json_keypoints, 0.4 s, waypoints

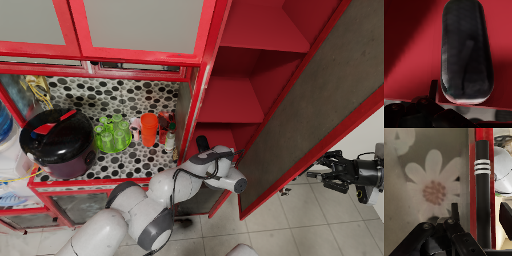R 263 -518 542, 36 83 -42, -92 39 0, 46. L 582 -368 63, 77 8 -64, 9 -100 -2, 88. Camera -2 -12 1095, 59 -21 -78, -13 -98 17
{"right": {"points": [219.8, -618.5, 592.5, 292.9, -531.4, 541.9, 232.4, -505.5, 541.9]}, "left": {"points": [490.5, -377.7, 139.9, 587.3, -421.2, 62.4, 577.4, -314.1, 64.4]}}

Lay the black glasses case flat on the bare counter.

{"left": {"points": [528.7, -361.2, 106.4, 625.8, -404.8, 29.2, 614.4, -297.9, 29.3]}}
